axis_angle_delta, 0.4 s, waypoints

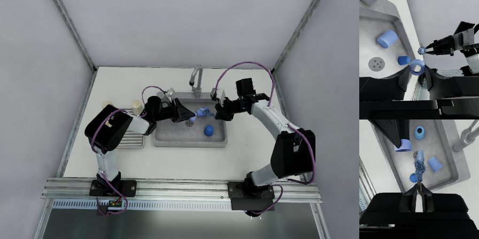R 314 -160 140, 23 68 -69, 94 -35 -2, 11. L 317 -37 139, 35 -93 -13, -28 -24 93, 43. Camera -169 15 931, 50 0 -86, 1 -100 1

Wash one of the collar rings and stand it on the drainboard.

right position: 1.1 0.5 0.6; rotation: 0.40 -0.87 -0.28 2.4; gripper: 0.0
left position: 0.3 -0.1 1.8; rotation: -0.79 -0.49 -0.38 4.5; gripper: 0.0
